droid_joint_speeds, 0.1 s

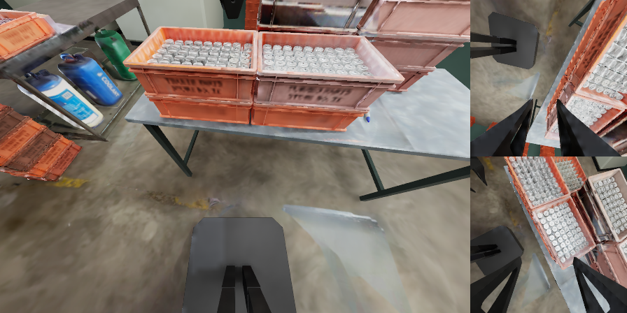R joints -134 56 95 -89 -113 20 86, 532 -253 527, 45 33 -83, 81 -55 22, 83. L joints 137 -17 -119 94 -49 18 79, 487 31 394, 0 0 -100, 98 20 0, 38. Torso joints 80. Base. Camera 218 25 444, 50 0 -87, 0 -100 0

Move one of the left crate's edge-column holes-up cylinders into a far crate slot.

[0.00, 0.00, 0.00, 0.00, 0.00, 0.00, 0.00, 0.16, 0.00, 0.00, 0.00, 0.00, 0.00, 0.00, 0.00, 0.62, 0.000, 0.045, 0.021, -0.04]
